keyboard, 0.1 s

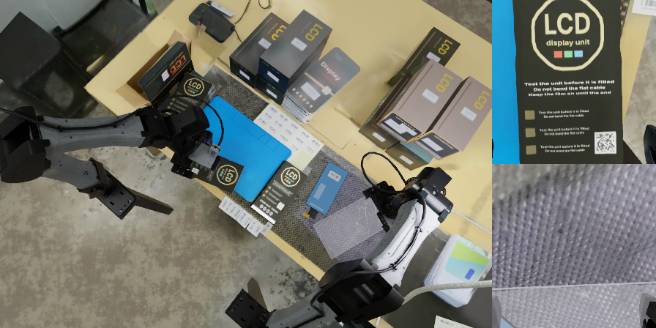R 386 849 71, 1 100 0, 44 -1 -90, 90. L -119 855 219, 37 92 -16, -40 0 -92, 97. Camera 924, 1 97 24, 100 -1 0

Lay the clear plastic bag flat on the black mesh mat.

R> d4 f15 s4 x11
